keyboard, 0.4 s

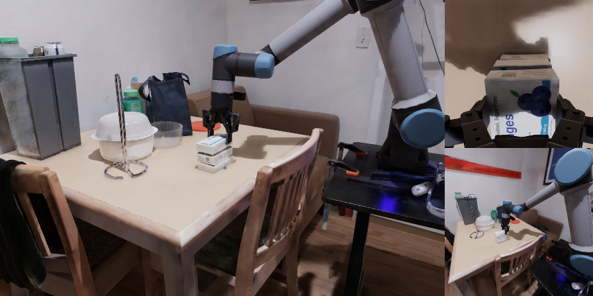R -10 356 1092, -7 99 -11, 84 0 -55, 60. Camera 446, 0 34 94, 100 0 0

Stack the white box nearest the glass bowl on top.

> f5 z3
